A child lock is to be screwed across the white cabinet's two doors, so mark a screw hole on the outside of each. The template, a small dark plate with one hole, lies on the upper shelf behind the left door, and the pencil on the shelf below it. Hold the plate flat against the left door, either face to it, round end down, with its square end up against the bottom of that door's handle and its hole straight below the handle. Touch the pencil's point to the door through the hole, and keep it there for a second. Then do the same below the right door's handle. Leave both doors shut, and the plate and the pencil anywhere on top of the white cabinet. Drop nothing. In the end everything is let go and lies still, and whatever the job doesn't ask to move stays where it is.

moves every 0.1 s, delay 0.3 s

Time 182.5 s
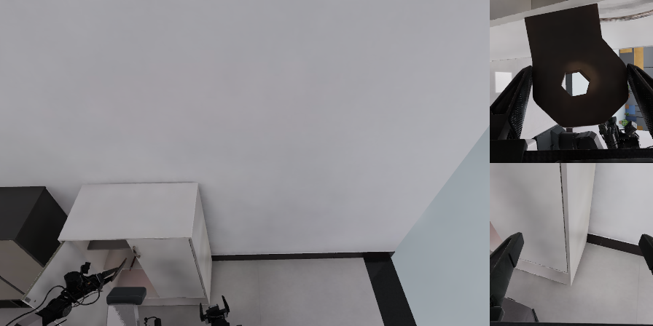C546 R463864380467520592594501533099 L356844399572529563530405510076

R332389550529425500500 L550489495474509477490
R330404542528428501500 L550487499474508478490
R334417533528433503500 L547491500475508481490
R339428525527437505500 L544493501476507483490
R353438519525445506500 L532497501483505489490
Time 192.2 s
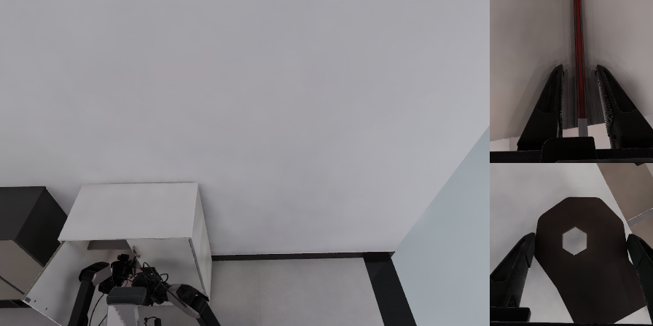C546 R384869410465562570411455496078 L335925454507553584600500491013

L500500500500500500494
L500500500500500500494
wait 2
L498487490
L497474480
L498472478
L499477482
L501490489
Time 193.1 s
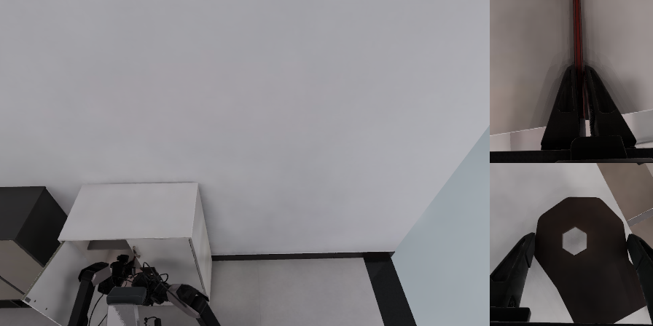C546 R384869410465562570411455496078 L334922450507554584600500491006

L501497495
L502498498
L502498499
L502498499
L502498499
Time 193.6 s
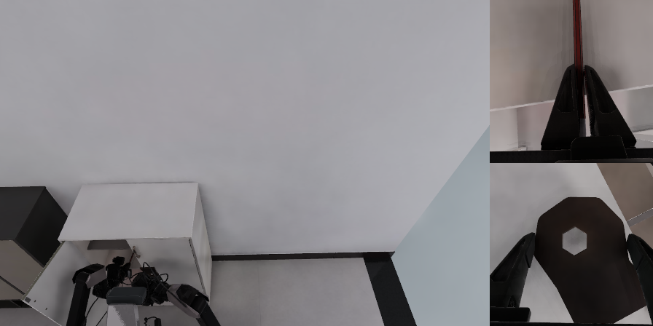C546 R384869410465562570411455496078 L334917446507553584600500491006

L502498499
hold
hold
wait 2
L503486489498504501494
L505471478497507501494
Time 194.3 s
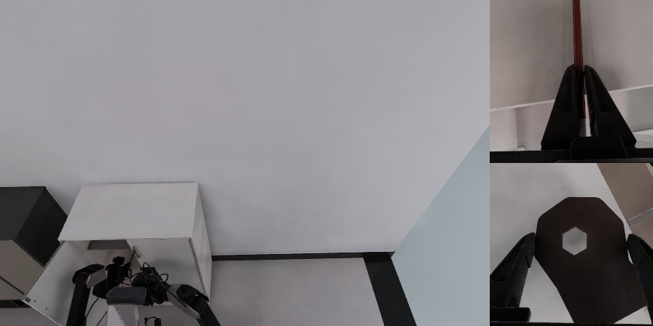C546 R384869410465562570411455496078 L334916446507553584600500491006

L508453466498511501494
L509448457498513501494
L509446452499513500494
L508446452500514500494
L508446453502514500494
L508443456505514499494
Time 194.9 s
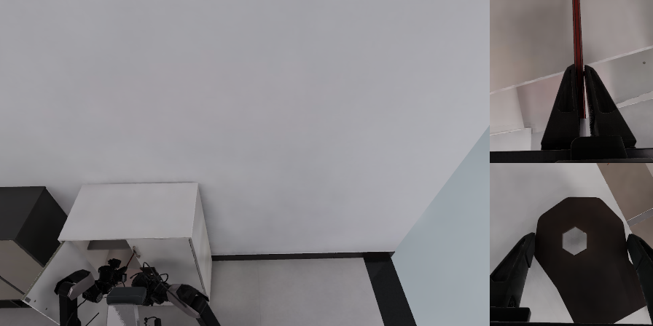C546 R384869410465562570411455496078 L338897429521558579597501474006

L508441458507515498494
L506439460509514497494
L504435465511512496494
L503433466512512496494
L501431471512511496494
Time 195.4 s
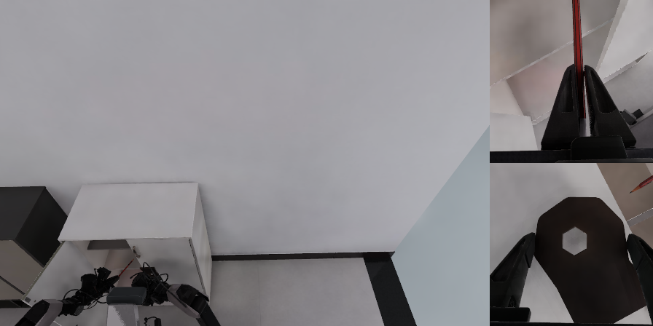C546 R384869410465562570411455496078 L342871406540554574587503451006

L500429474512509496494
L499427480511507496494
L499426484510507496494
L497426497508503497494
L495428507506499498494
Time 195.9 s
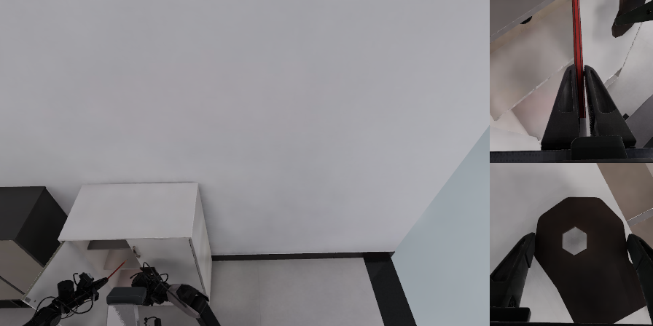C546 R384869410465562570411455496078 L343839392555538574578509438006

L493437526502492498494
L493449541497487498494
L492465557493483499494
L492475566492482499494
L491486571492481499494
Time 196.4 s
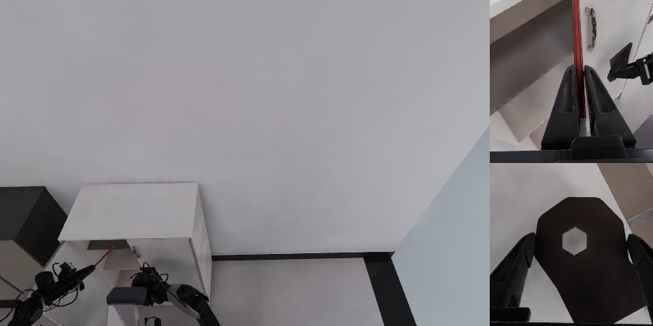C546 R384869410465562570411455496078 L340806398552531580582509443006

L490492572494481498494
L490499562495484499494
L491504551496487499494
L495508533496492500494
L499512519497497501494
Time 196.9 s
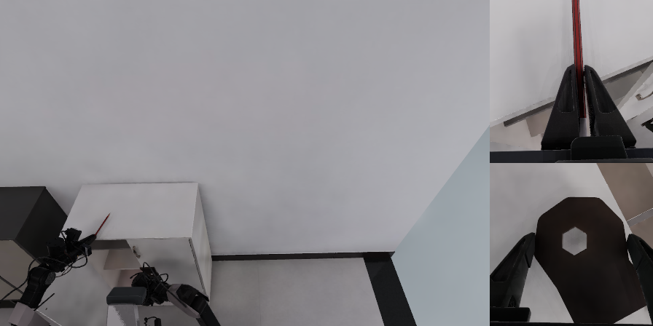C546 R384869410465562570411455496078 L335799429526540588596501471006

L500513512497499501494
L500513509497499501494
L500508507
L500505505
L499504503
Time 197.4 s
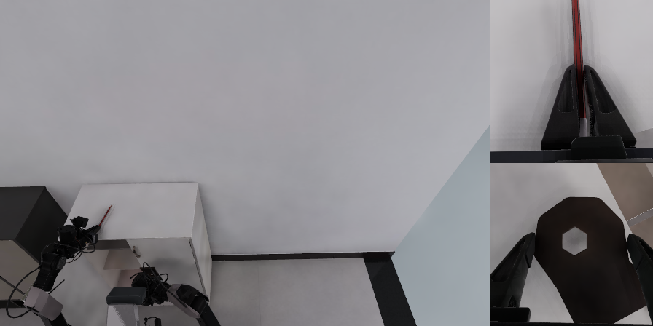C546 R384869410465562570411455496078 L334803438520544587597500477006

L499504503
L499503502
L499503502
L499502503
L500502502
L500502501
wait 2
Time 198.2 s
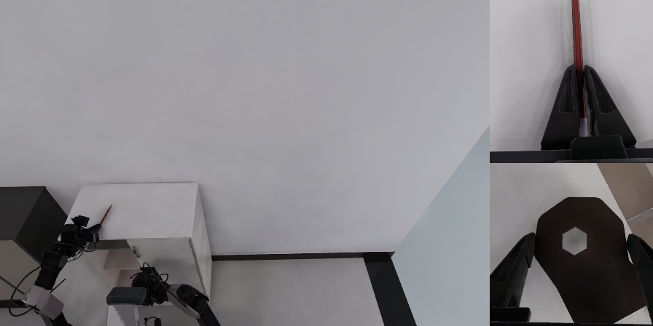C546 R384869410465562570411455496078 L333803440520544588598500478006

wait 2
L500502500499500500520
L500502500499500500520
L500499500500500500514
L500497499
hold
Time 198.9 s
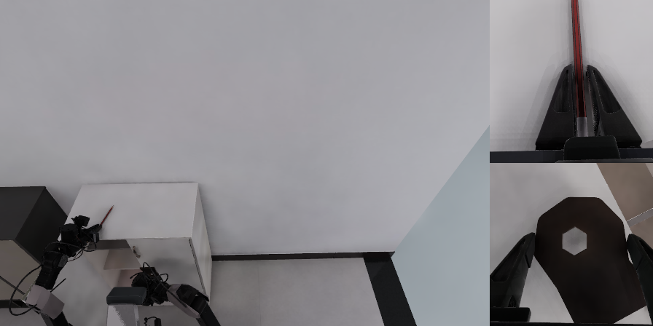C546 R384869410465562570411455496078 L333804440520545587598500478017

hold
L500498499
L496489489502500499500
L491480478504500499500
L470481468502499500500
L453484463499498500500
L444491464497493501500
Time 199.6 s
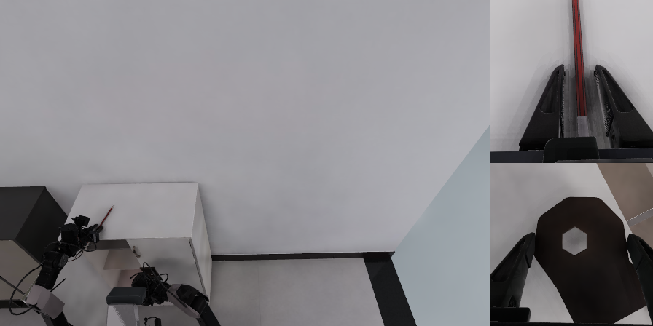C546 R384869410465562570411455496078 L332803437519546587598500478025

L444496467497491502500
L449500468497490502500
L451501469497489501500
L456502470498488501500
L456504472498486501500
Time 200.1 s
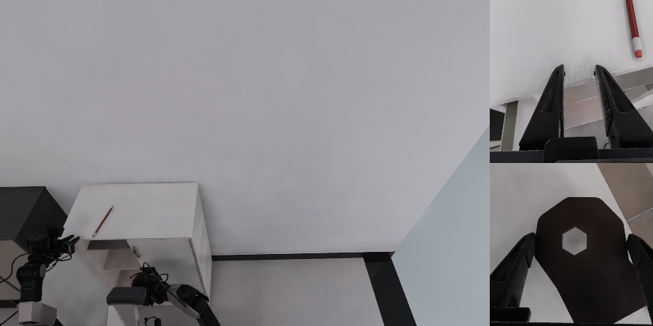C546 R384869410465562570411455496078 L309800420513550585599500485025

L460505471499487500500
L460506471499486500500
L461510474499486500500
L463512477499486500500
L473520487496489500500
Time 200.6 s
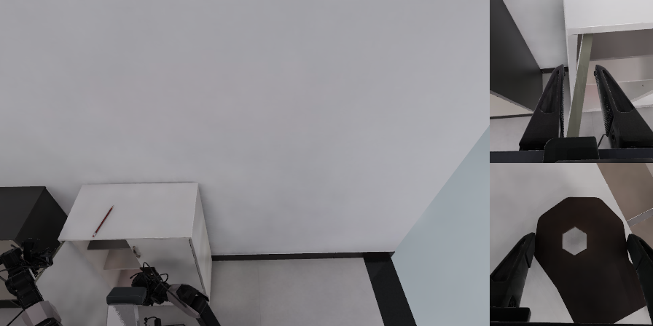C546 R384869410465562570411455496078 L289803405498553585600500503025

L482527496494493500500
L500520497496498500500
L514512494
L527502490500502501500
L535498487500504502500
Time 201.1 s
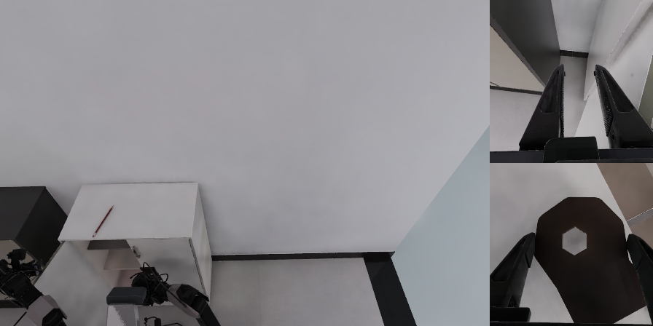C546 R384869410465562570411455496078 L277814399486560579598498519025

L542500486499506500500
L545501486499507499500
L543502491500509499500
L540502496501511500500
L534501499501511500500
